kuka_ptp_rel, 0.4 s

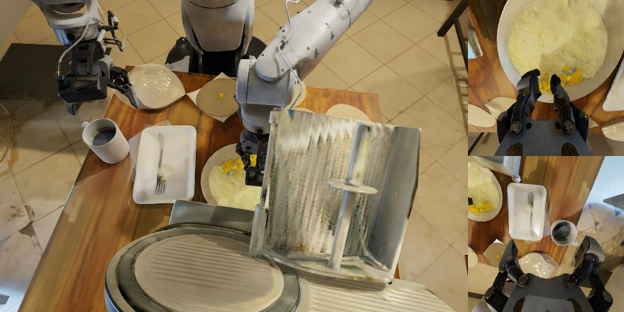R joints -17 -35 17 -114 -19 49 67, 461 -196 178, 46 7 -88, 14 -99 0, 119. L joints 26 -71 -20 -66 25 36 -66, 524 122 37, 24 -3 -97, -9 -100 1, 19. Camera 813 73 664, -45 0 -89, 0 100 0

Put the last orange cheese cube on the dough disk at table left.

R: GRIP(119.7)
L: PTP_REL {A1 1.06, A2 -1.24, A3 0.09, A4 2.33, A5 -0.02, A6 -0.94, A7 1.86}
L: GRIP(20.5)
